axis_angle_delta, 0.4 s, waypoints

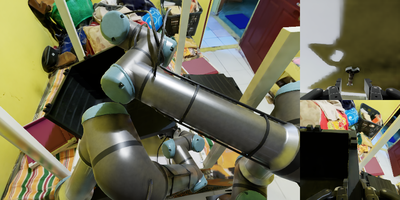R 608 -2 494, 68 -32 -66, -2 -91 41, 25. L 476 -71 24, 69 41 -60, -50 87 3, 45. Camera 10 60 871, 63 -9 -77, -14 -99 0

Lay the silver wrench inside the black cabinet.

right position: 0.0 0.0 0.0; rotation: -0.60 -0.69 -0.41 0.1; gripper: 0.0
left position: 0.4 -0.1 -0.2; rotation: 0.19 -0.56 0.81 0.2; gripper: 4.6
